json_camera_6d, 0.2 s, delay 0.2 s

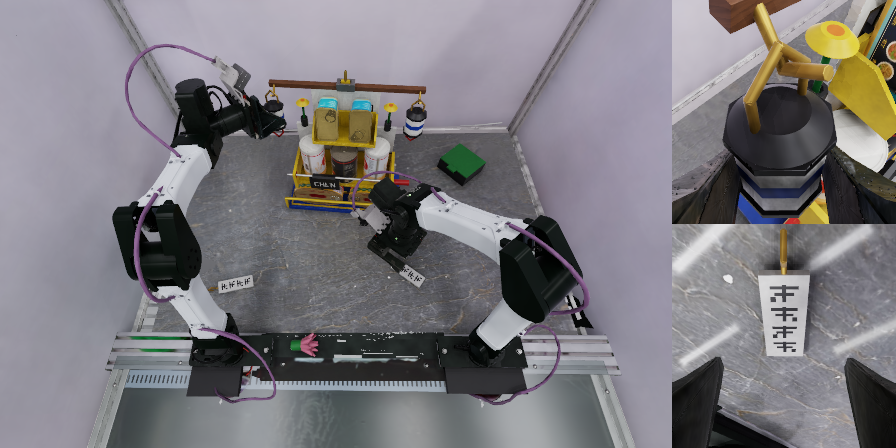R 178 88 839, -3 44 90, 61 -70 37, 69. L -152 -270 796, 77 -49 40, 63 58 -51, 42. Camera 857, -3 -49 -87
{"right": {"position": [0.178, 0.088, 0.839], "rotation": [-0.790, -0.559, 0.251, 0.612, -0.700, 0.368], "gripper": 0.069}, "left": {"position": [-0.152, -0.270, 0.796], "rotation": [-0.018, -0.647, -0.762, 0.634, 0.583, -0.509], "gripper": 0.042}}

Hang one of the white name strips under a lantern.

{"right": {"position": [0.178, 0.088, 0.839], "rotation": [-0.790, -0.559, 0.252, 0.612, -0.700, 0.368], "gripper": 0.071}, "left": {"position": [-0.147, -0.278, 0.805], "rotation": [-0.031, -0.523, -0.852, 0.622, 0.657, -0.426], "gripper": 0.000}}
